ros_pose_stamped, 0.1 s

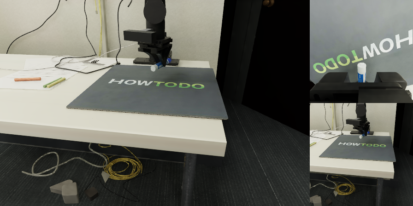R 198 57 55, -2 0 -100, -33 -94 1, 16. Camera 882 165 250, -88 -17 -45, -19 98 -1
pose: {position: {x: 0.1978, y: 0.0572, z: 0.0555}, orientation: {x: 0.985, y: -0.170, z: -0.010, w: 0.003}}
gripper: {position: 0.0157}

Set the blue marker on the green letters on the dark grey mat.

pose: {position: {x: 0.1998, y: 0.0579, z: 0.0564}, orientation: {x: 0.985, y: -0.171, z: -0.006, w: 0.001}}
gripper: {position: 0.0000}
